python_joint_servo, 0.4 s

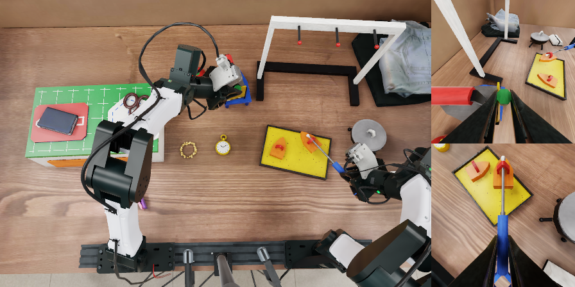R joints -43 76 39 -50 -32 -78, 206 -322 82, 39 35 -85, 59 -80 -6, 16. L joints -20 120 82 -9 47 38, 443 -31 131, 21 -84 -50, -97 -24 0, 20. Camera 25 35 903, 32 0 -95, -2 -100 0
right.servo_j([-0.742, 1.327, 0.684, -0.874, -0.556, -1.359])
right.gripper.move(0.016)
left.servo_j([-0.344, 2.088, 1.427, -0.161, 0.813, 0.668])
left.gripper.move(0.020)

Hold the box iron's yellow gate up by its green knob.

right.servo_j([-0.776, 1.386, 0.656, -0.800, -0.551, -1.484])
right.gripper.move(0.000)
left.servo_j([-0.343, 2.155, 1.492, -0.226, 0.866, 0.760])
left.gripper.move(0.000)
